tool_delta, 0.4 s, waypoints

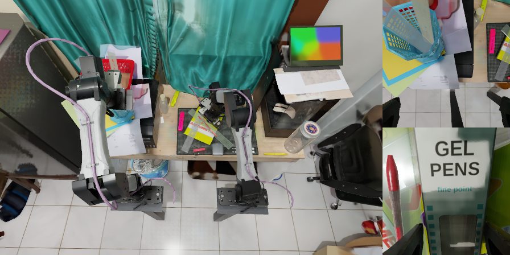R 130 1042 598, -8 99 8, 71 1 71, 54. L -258 645 434, 0 89 46, 100 1 0, 90. Camera 1081, 1 89 46, 100 -1 0

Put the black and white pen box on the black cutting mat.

R501501500499501501491 L500500500
